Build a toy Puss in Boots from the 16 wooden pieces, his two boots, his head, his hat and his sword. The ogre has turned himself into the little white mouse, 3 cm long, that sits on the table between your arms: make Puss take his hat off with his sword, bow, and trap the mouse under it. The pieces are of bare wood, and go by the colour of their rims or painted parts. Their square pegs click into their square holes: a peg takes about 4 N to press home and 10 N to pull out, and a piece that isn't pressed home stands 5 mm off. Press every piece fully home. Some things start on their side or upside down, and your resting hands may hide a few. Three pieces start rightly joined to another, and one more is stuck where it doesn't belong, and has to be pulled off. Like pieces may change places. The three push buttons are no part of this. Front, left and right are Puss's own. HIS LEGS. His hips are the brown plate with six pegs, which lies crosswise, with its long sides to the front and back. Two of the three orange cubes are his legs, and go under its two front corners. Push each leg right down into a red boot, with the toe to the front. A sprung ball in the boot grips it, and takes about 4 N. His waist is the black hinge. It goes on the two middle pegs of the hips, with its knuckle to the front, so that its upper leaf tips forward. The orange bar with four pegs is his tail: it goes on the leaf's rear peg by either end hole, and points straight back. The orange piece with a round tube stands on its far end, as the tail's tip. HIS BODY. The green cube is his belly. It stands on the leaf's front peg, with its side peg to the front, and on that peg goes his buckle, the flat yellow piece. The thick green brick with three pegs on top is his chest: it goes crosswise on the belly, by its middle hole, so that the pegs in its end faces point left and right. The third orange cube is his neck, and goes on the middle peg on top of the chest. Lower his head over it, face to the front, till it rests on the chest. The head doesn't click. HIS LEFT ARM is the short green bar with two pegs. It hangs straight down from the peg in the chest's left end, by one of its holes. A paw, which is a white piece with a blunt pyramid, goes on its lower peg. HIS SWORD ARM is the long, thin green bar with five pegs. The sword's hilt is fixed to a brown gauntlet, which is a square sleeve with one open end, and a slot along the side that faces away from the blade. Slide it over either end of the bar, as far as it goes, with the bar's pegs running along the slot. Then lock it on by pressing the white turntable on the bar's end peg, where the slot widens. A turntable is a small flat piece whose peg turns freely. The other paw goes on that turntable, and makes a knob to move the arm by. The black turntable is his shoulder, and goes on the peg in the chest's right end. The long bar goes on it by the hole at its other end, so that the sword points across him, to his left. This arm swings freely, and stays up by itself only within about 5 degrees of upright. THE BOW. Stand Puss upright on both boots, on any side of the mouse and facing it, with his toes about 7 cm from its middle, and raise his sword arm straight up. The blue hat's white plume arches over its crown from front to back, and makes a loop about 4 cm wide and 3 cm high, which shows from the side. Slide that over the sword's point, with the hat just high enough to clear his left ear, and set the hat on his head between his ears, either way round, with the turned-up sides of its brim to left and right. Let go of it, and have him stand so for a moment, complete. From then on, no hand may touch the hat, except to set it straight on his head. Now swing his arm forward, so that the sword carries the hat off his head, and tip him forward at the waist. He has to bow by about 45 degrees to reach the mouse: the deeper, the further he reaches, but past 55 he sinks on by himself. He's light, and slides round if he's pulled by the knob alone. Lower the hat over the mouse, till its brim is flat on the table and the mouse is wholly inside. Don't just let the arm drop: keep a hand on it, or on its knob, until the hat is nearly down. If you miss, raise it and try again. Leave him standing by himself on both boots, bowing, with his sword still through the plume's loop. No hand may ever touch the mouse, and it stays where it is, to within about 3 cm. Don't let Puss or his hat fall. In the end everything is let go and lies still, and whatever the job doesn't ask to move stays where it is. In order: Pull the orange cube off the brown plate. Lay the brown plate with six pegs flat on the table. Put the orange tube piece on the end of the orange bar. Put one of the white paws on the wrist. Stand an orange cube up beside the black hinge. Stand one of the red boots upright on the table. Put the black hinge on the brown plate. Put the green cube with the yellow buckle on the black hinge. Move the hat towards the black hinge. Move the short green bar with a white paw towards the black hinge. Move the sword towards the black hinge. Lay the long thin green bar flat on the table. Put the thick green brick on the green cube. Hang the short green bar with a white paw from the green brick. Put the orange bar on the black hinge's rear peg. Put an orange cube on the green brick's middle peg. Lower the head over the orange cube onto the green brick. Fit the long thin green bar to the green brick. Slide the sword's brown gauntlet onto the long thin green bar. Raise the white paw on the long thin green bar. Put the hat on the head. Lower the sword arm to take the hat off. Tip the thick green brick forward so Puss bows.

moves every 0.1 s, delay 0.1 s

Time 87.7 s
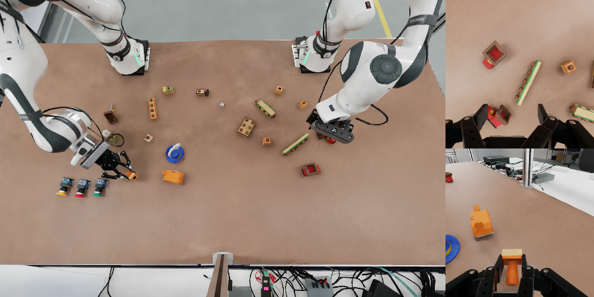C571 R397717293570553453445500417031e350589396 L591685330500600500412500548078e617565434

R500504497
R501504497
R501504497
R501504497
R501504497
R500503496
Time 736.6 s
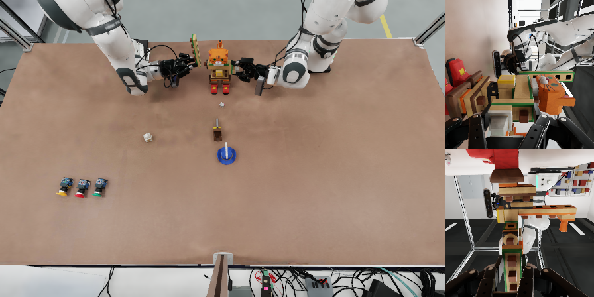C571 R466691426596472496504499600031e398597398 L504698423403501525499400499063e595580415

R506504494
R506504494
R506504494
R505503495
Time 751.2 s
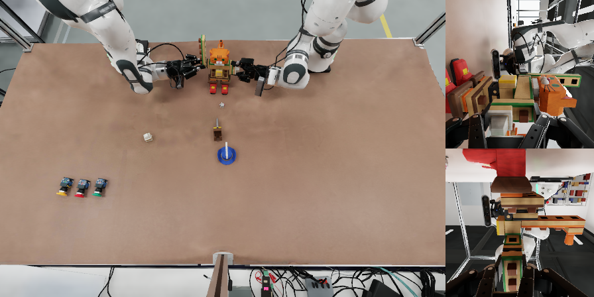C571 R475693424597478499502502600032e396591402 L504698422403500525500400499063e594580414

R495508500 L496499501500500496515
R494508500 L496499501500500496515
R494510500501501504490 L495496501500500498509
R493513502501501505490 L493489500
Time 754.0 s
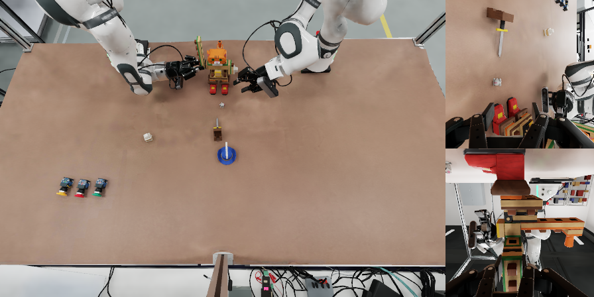C571 R474695424598479498503502600032e396593400 L511698391426567500433426510061e607565441

L470525454493497476500
L470529453493496476500
L474529464495498483500
L478530467496498485500
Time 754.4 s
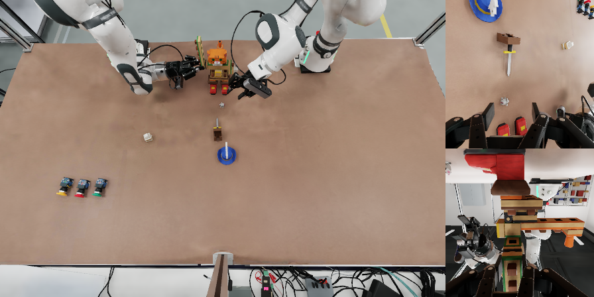C571 R474695424598479498503502600032e396593400 L504698380443582490418444509061e601567438

L482528473496500487500
L484526470495499486500
L486524473495499487500
L484525470494498485500
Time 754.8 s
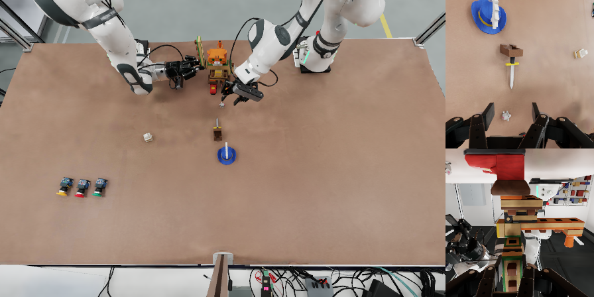C571 R474695424598479498503502600032e396593400 L500700374453587485412454507061e595570436

L487524473494499486500
L484527467493498482500
Re494502495 L484530463492498479500
Re494502495 L487529465492499481500
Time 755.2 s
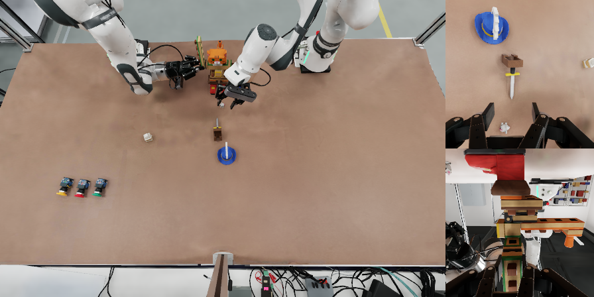C571 R474695424598480498503502600032e395593400 L496702369464591479407464503061e588573439

L488529462490499481500
L491529463490500480500
L494528463490500480500
L496525465491500482500
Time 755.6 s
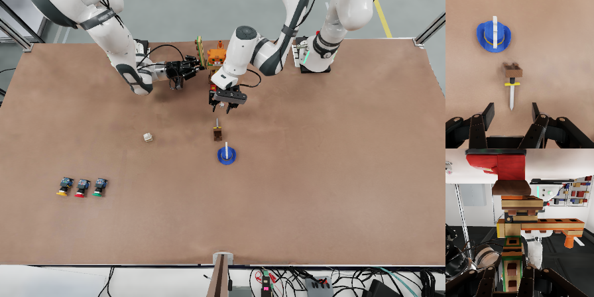C571 R474695424598480497503502600032e394593399 L491705364476593473403476500061e578578444

L498523467491500482500
L501523469491501483500
L503521470491501483500
L504520471491501483500
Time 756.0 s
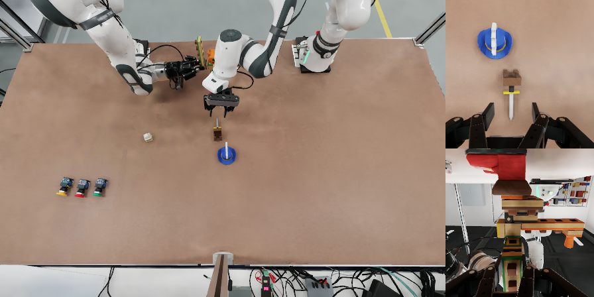C571 R474695424598480498503502600032e394593399 L488707360485594470401484498061e571583447

L505520472490501483500
L505519472490501483500
L506517474491501486500
L507515476492502488500
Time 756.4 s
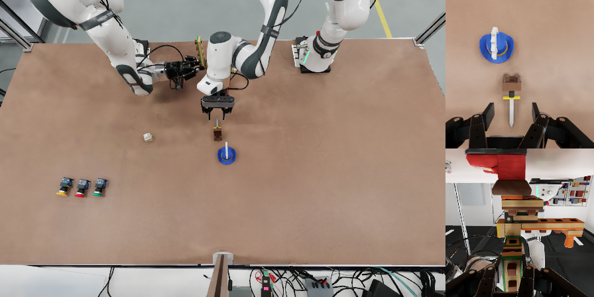C571 R474695424598479498502502600032e394593399 L487709358492594466401491496061e567587448

L510514478493503489500
L512512479494503489500
L512511480495503490500
L512510481495503490500
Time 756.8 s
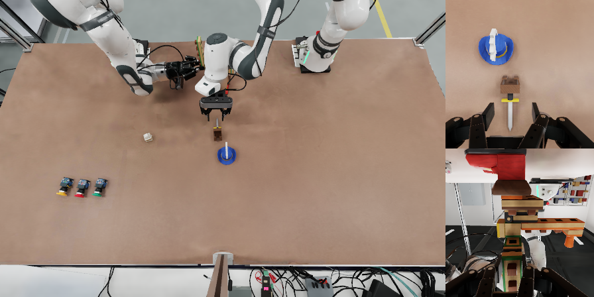C571 R474695424598479498503502600032e394594399 L487710357494593465400493496061e564590449

L509511483495503491500
L506511488496502493500
L503510494498501496500
L501507498
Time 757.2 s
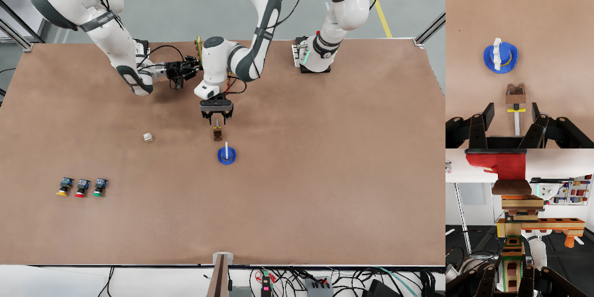C571 R474695424598479497503502600032e394594398 L489712352500592461400500499061e562592449

L501502501
L501498502
L502496502
L502496502
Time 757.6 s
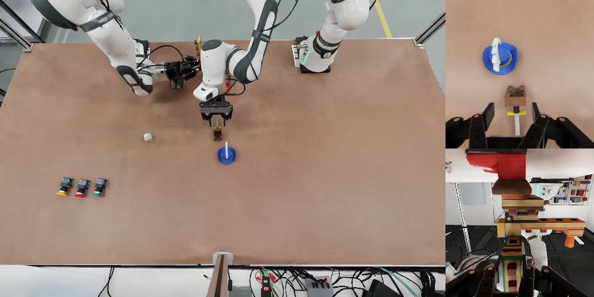C571 R474695424598479497503502600032e394594398 L489713352501592460400501499061e561594449

L502497503
L502498504
L501498505
L501498504
L501499504
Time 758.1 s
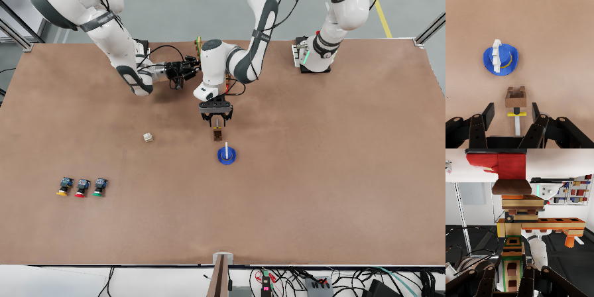C571 R474695424598479497503502600032e394594398 L489713352501592460400500499061e561593449

L502500504
L502501503
L502502503
L501502503
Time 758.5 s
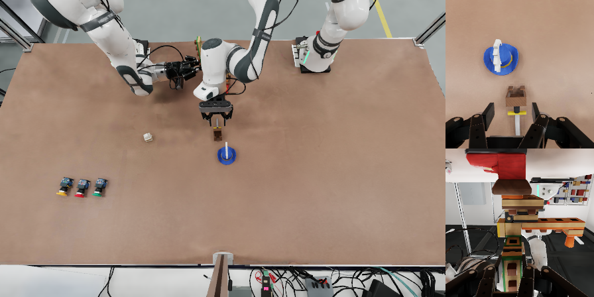C571 R474695424598479498503502600032e394594398 L490712352501592461400500498061e562593449

L500502502
hold
hold
hold
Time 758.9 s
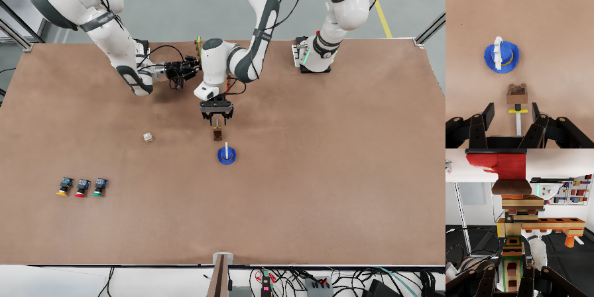C571 R474695424598479498503502600032e394594398 L490713353501592461400500498061e562593449

hold
hold
hold
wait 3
L499514493500499500500
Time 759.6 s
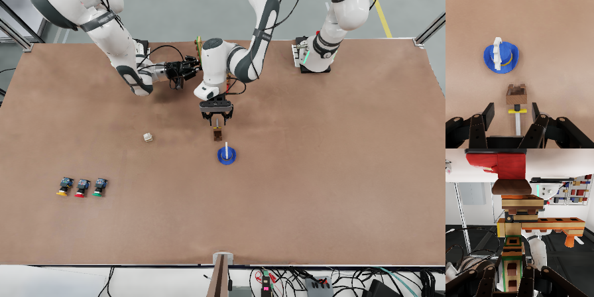C571 R474695424598479498503502600032e394594398 L490713353500592461400500499061e561593449

L498528488500497500500
L497538483500496499500
L496542479499496499500
L493541477498497500500
L490534480
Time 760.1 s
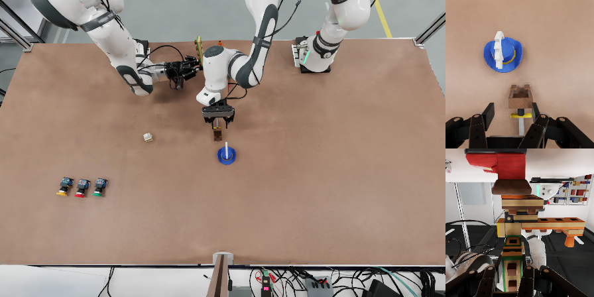C571 R474695424598479498503502600032e394594398 L490719350500592462400499497062e560596446

L496534484
L502535485500497497500
L507535486500497496500
L510534486500497496500
